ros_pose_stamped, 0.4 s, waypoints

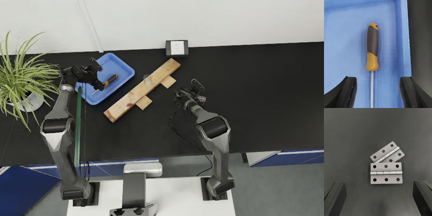R 449 -249 60, 44 -45 -78, -75 -66 -5, 64. L 545 262 129, 48 -23 -85, -71 -67 -22, 46. Camera -83 -50 968, 47 -2 -88, -4 -100 0
right_pose: {position: {x: 0.4494, y: -0.2488, z: 0.0602}, orientation: {x: 0.855, y: -0.397, z: 0.313, w: 0.116}}
right_gripper: {position: 0.0641}
left_pose: {position: {x: 0.5447, y: 0.2616, z: 0.1286}, orientation: {x: 0.871, y: -0.406, z: 0.277, w: 0.005}}
left_gripper: {position: 0.0461}

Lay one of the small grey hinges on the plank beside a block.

right_pose: {position: {x: 0.4669, y: -0.2771, z: 0.0100}, orientation: {x: 0.858, y: -0.391, z: 0.309, w: 0.123}}
right_gripper: {position: 0.0652}
left_pose: {position: {x: 0.5448, y: 0.2616, z: 0.1287}, orientation: {x: 0.871, y: -0.406, z: 0.278, w: 0.005}}
left_gripper: {position: 0.0463}
